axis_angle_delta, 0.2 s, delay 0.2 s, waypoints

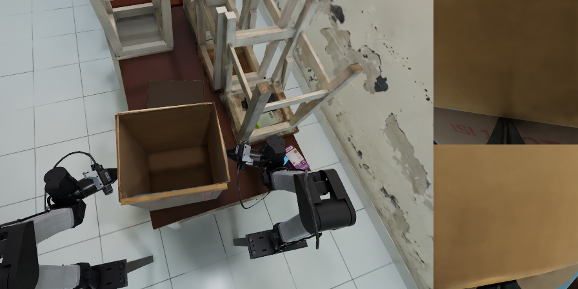R 316 -159 319, 37 92 -11, 89 -32 31, 0. L 312 161 314, 37 -92 -12, -91 -33 -27, 0. Camera 46 -36 1065, 37 -14 -92, -18 -98 7

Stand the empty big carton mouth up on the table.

right position: -3.4 1.2 0.6; rotation: -0.04 -0.40 0.91 8.7
left position: -3.0 -0.9 1.3; rotation: 0.04 -0.63 -0.78 9.6
